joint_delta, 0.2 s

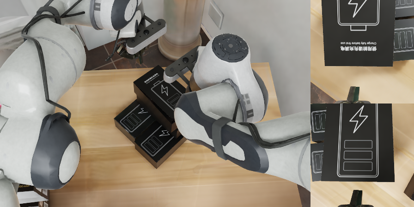R joints 25 -6 -2 -137 4 141 -18, 478 -88 235, 14 11 -98, 63 -78 0, 0. L joints -11 37 -10 -77 -2 109 123, 660 53 216, -12 -11 -99, -62 78 -1, 0. Camera 6 18 1166, 47 -1 -88, -2 -100 0

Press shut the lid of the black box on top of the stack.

R507558504570494479520499 L500496500495501502500501
